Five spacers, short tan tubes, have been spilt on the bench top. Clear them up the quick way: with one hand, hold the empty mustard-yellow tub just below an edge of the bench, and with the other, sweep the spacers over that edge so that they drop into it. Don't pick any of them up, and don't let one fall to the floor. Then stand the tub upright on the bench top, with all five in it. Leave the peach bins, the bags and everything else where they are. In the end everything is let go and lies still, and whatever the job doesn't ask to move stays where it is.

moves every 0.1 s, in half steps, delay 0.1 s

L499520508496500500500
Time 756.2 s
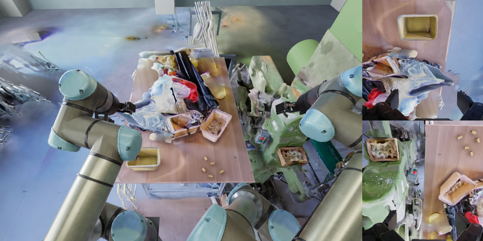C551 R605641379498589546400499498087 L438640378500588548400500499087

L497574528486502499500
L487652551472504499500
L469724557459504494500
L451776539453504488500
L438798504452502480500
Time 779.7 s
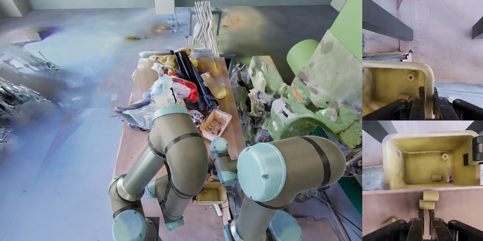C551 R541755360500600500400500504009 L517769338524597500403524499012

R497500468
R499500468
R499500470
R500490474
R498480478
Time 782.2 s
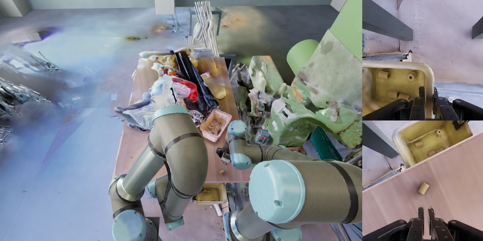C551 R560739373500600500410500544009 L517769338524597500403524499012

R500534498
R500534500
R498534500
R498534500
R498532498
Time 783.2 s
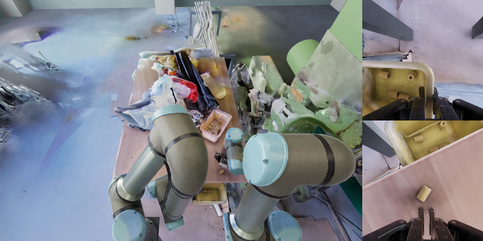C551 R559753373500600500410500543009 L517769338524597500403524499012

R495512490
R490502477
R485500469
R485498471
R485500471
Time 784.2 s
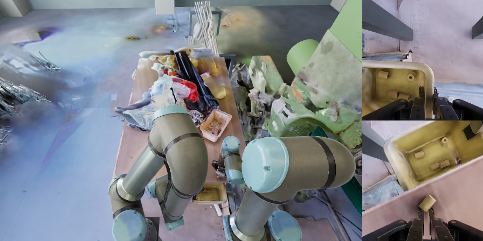C551 R554755362500600499410500543009 L517769338524597500403524499012

R485500471
R485500471
R485498471
R485498471
R488500475
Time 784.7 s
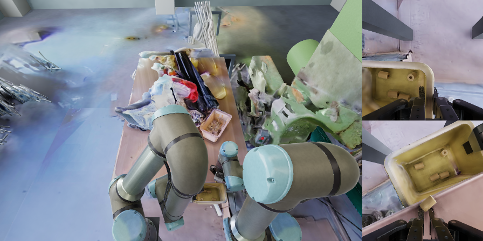C551 R551755355500600499410500543009 L517769338524597500403524499012

R488500477
R490490481
R490478483
R502460502500492500500
R512446521500482500500
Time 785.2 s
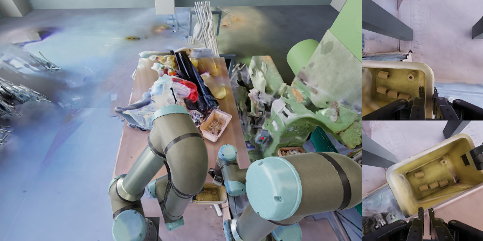C551 R549753351500600499409500542009 L517769338524597500403524499012

R522426542502476500540
R527416548502476500540
R529408552502476500540
R529408552500476500540
R529408550500476500540
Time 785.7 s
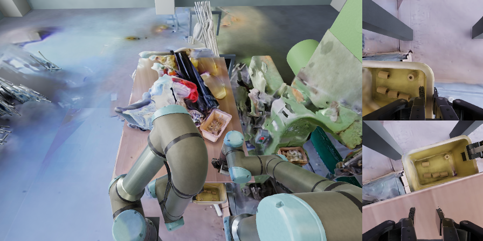C551 R554736359500600500403500526040 L517769338524597500403524499012

R529408550500476500540
R529408550500476500529
R529408552500476500517
R526422544500476500506
R521434536500476500500
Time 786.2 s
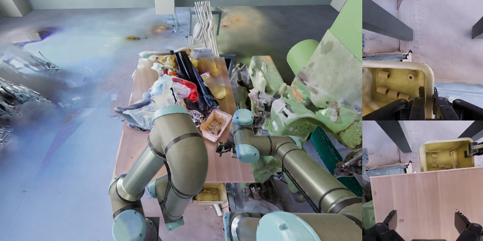C551 R560715370500600500400500507087 L517769338524597500403524499012

R512464519500486500500
R505484510
hold
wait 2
L501502488
L500502476
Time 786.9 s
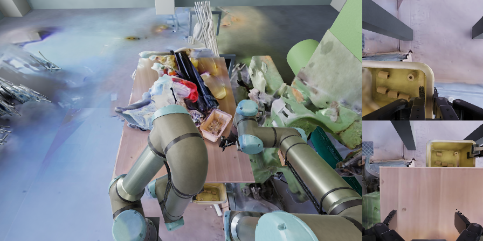C551 R562709374500600500400500499087 L518769338524597500403524499012

L499504466
L499504466
L500504476
L498502476
L498502474
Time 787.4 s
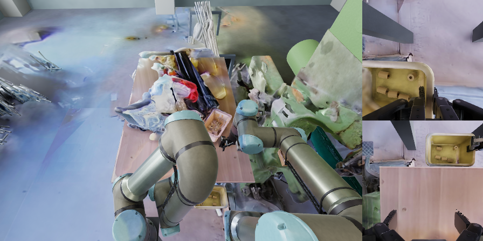C551 R562709374500600500400500499087 L518770332524597500403524499012

L498502476
L499490490
L498478500
L498456500
L498446498
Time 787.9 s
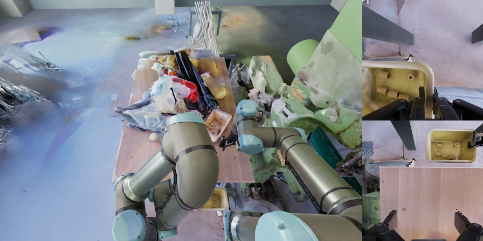C551 R562709374500600500400500499087 L518767329524597500403524499012

L500422500
L500410500
L502398504
L503396506
L502398524
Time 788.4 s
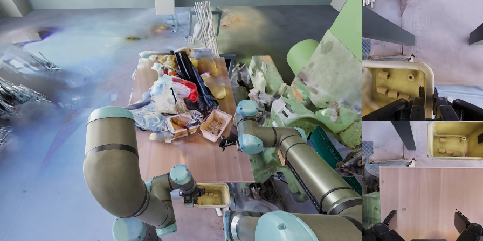C551 R562709374500600500400500499087 L517749329523597500403523499012

L502402538
L501416570
L500424590
L497460579
L499490550
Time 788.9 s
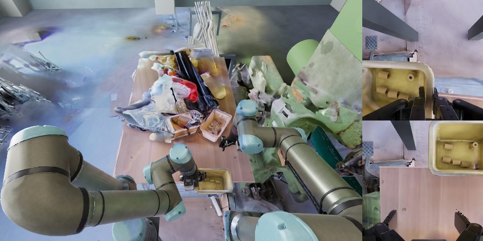C551 R562709374500600500400500499087 L517729342524597500403524499012

L499512528
L503510532
L501510532
L501512532
L501510530
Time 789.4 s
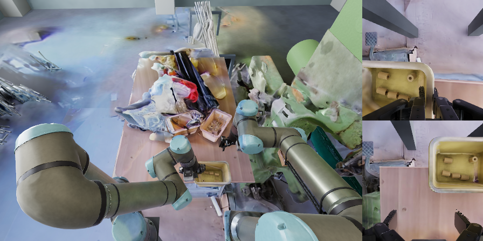C551 R562709374500600500400500499087 L517730351524597500403524499012

L501510530
L501510530
L501512532
L501512532
L501510532
